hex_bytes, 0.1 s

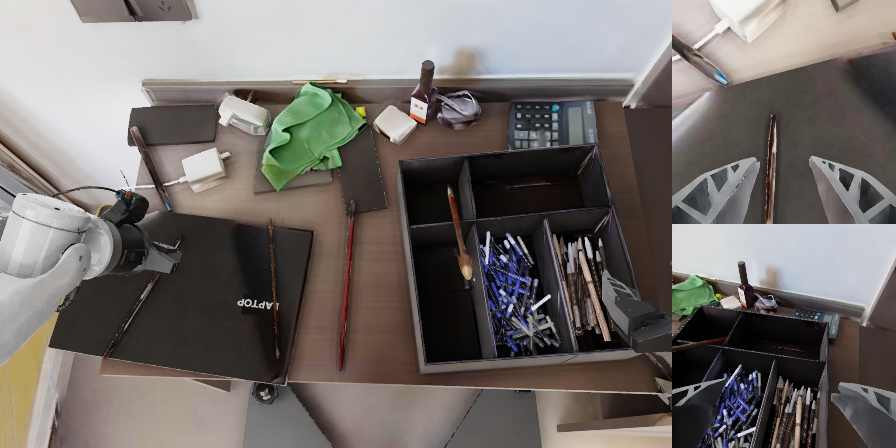R 300 607 174, -21 59 78, 97 1 25, 79. L -325 781 277, 16 94 30, 91 -3 -41, 35. Camera 843, -7 93 37, 100 7 0

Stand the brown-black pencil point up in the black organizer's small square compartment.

8008008008008008000007EF7E58117FF7FF808914
